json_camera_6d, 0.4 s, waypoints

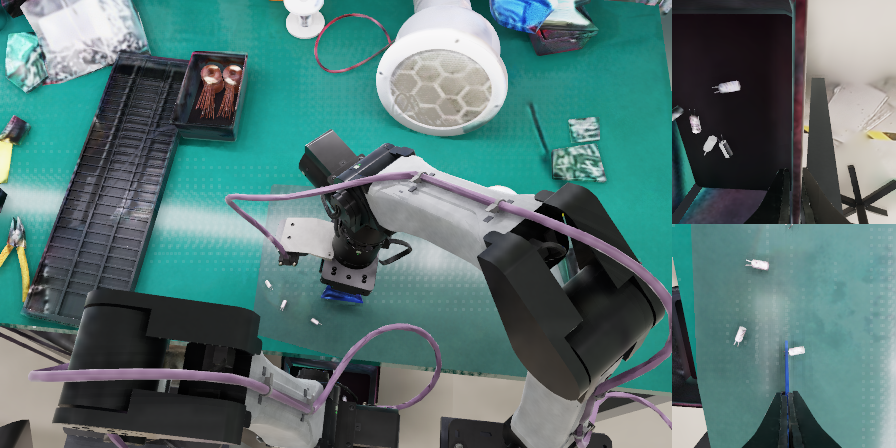R 3 78 823, -22 53 82, 17 -81 57, 0. L -32 278 852, -1 29 96, -10 95 -29, 4. Camera 840, 0 -41 -91
{"right": {"position": [0.003, 0.078, 0.823], "rotation": [-0.961, -0.261, -0.088, 0.167, -0.805, 0.569], "gripper": 0.000}, "left": {"position": [-0.032, 0.278, 0.852], "rotation": [0.995, 0.100, -0.016, -0.100, 0.951, -0.291], "gripper": 0.004}}

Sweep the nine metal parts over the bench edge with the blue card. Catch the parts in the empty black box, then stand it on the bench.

{"right": {"position": [-0.017, 0.050, 0.830], "rotation": [-0.948, -0.265, -0.179, 0.133, -0.836, 0.532], "gripper": 0.000}, "left": {"position": [-0.042, 0.277, 0.853], "rotation": [0.995, 0.096, -0.025, -0.099, 0.952, -0.291], "gripper": 0.000}}
